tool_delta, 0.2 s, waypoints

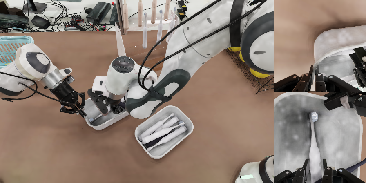R -133 732 446, -26 96 14, -60 -27 75, 30. L -244 705 392, 53 74 -42, 80 -27 54, 8. Camera 769, 0 80 59, 100 0 0

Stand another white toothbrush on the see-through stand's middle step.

R499497500501496499501 L500500500500500500493
